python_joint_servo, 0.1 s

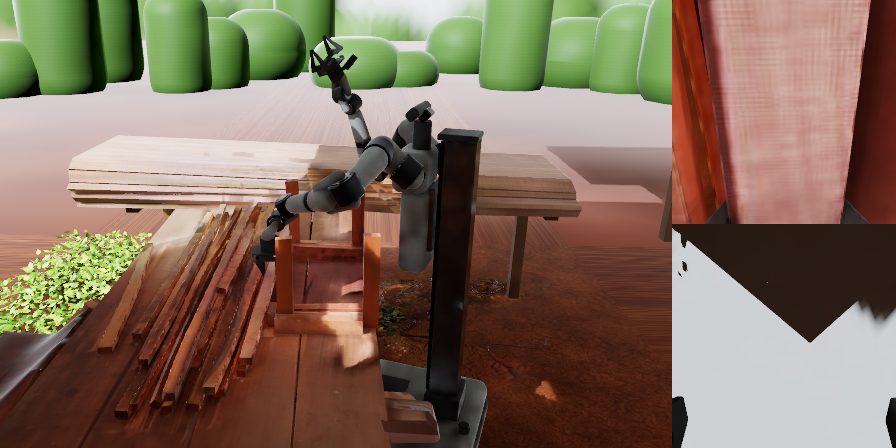R joints -35 20 7 -142 2 11 -6, 435 -105 730, 37 40 84, -16 -86 48, 89. L joints -39 76 -51 -118 1 48 -60, 430 323 39, -1 -1 -100, -94 -35 1, 36. Torso joints 539. Base. Camera -415 1864 853, 35 -87 -34, -93 -37 0
right.servo_j([-0.609, 0.341, 0.120, -2.485, 0.042, 0.191, -0.103])
right.gripper.move(0.089)
left.servo_j([-0.682, 1.322, -0.895, -2.062, 0.019, 0.829, -1.039])
left.gripper.move(0.036)
torso.move(0.539)
base.move(0.000, 0.000, 0.000)

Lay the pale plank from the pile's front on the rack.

left.servo_j([-0.685, 1.323, -0.892, -2.063, 0.019, 0.833, -1.039])
left.gripper.move(0.000)
